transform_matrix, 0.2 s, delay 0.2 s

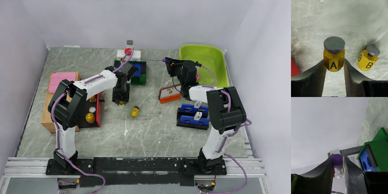R 500 -149 180, 96 20 -21, -22 1 -98, 16. L 313 89 56, 21 -1 -98, -5 -100 0, 30. Camera -178 0 946, 51 -3 -86, -1 -100 4
right matrix: 0.190 -0.220 0.957 0.500 -0.980 0.012 0.197 -0.149 -0.055 -0.975 -0.214 0.180; gripper: 0.016
left matrix: 0.977 -0.047 0.209 0.313 -0.046 -0.999 -0.009 0.089 0.209 -0.001 -0.978 0.056; gripper: 0.030

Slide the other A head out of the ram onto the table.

right matrix: 0.190 -0.221 0.957 0.500 -0.980 0.010 0.197 -0.149 -0.053 -0.975 -0.214 0.180; gripper: 0.009
left matrix: 0.993 -0.070 0.098 0.304 -0.070 -0.998 0.003 0.095 0.098 -0.009 -0.995 0.033; gripper: 0.000
